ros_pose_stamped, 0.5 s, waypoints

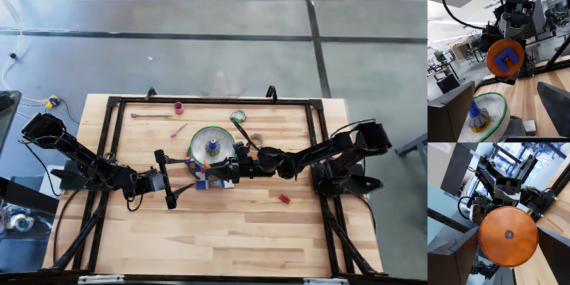R -51 17 263, -2 100 -1, 50 0 -86, 62. L -58 83 246, 28 -96 2, -89 -26 -38, 71. Camera -314 6 1024, 42 0 -91, 1 -100 1
right_pose: {position: {x: -0.0509, y: 0.0169, z: 0.2632}, orientation: {x: -0.683, y: -0.191, z: -0.178, w: 0.682}}
right_gripper: {position: 0.0621}
left_pose: {position: {x: -0.0582, y: 0.0833, z: 0.2458}, orientation: {x: 0.468, y: -0.520, z: 0.643, w: 0.312}}
left_gripper: {position: 0.0708}

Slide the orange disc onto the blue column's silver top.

right_pose: {position: {x: -0.0408, y: 0.0209, z: 0.2591}, orientation: {x: -0.704, y: -0.242, z: -0.188, w: 0.640}}
right_gripper: {position: 0.0217}
left_pose: {position: {x: -0.0333, y: 0.0870, z: 0.2309}, orientation: {x: 0.459, y: -0.541, z: 0.611, w: 0.351}}
left_gripper: {position: 0.0707}
